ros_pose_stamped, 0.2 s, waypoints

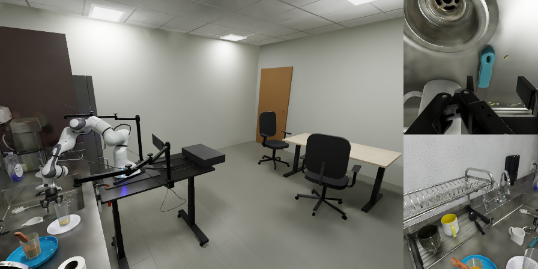R 511 2 63, 0 59 -80, -100 0 0, 56. Camera 267 1637 984, -54 -80 -26, -83 56 0
pose: {position: {x: 0.5111, y: 0.0019, z: 0.0634}, orientation: {x: -0.671, y: 0.672, z: 0.221, w: 0.221}}
gripper: {position: 0.0561}

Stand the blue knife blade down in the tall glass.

pose: {position: {x: 0.5141, y: 0.0340, z: 0.0194}, orientation: {x: -0.671, y: 0.674, z: 0.219, w: 0.219}}
